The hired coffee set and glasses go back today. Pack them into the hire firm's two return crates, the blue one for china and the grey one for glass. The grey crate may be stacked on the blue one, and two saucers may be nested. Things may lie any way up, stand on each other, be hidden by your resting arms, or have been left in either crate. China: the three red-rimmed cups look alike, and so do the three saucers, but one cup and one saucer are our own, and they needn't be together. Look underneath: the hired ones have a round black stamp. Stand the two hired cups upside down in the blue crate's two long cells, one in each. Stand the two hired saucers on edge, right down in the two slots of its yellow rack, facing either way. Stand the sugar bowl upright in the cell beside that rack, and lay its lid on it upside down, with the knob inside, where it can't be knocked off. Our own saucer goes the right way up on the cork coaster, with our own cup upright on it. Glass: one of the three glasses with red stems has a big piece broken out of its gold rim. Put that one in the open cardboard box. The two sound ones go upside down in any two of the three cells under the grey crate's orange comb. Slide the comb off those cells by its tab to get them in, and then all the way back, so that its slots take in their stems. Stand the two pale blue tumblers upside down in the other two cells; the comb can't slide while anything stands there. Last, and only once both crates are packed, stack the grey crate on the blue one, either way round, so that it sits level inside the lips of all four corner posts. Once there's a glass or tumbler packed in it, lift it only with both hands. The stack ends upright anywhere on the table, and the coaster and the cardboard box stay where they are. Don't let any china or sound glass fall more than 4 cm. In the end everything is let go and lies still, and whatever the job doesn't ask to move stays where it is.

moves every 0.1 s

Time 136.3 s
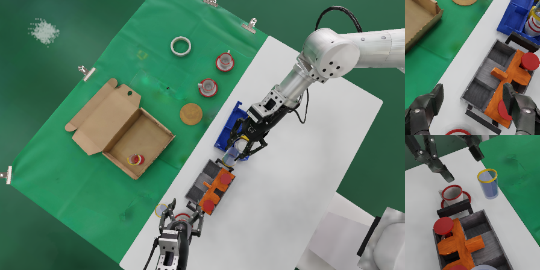C581 R523674261456571445441522577041e628599312 L486678224508581557400507505071e518583125

R489506491506491502490 L480501491491496501500
R489510489508488501490 L475507484487494501500
R490506490506491501490 L480503490490496501500
R489506491506490501490 L480503491490496501500
R489511490508487501490 L476507484487494502500
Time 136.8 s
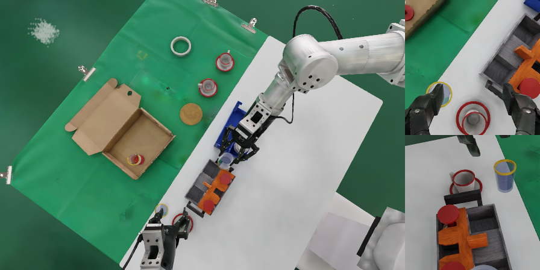C581 R518679257465577447426512566041e616601311 L474682215502592539400505494071e512583132

R489506491505491501490 L480503490491495502500
R490507491505490500490 L481503490491496501500
R488511490508486501490 L475507483487494501500
R489506491505491501490 L482504491491495501500
R490508492505490500490 L489502496494497501500
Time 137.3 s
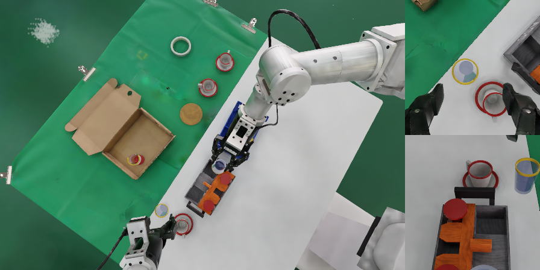C581 R513683252474582449415505552041e602601308 L464685208497598521401500484071e507584140

R488512490507485500490 L489503493494497501500
R490506491505491501490 L493501497497498501500
R493508496504494501490 L498500500
R494511495504492500490
R493510493503493500490
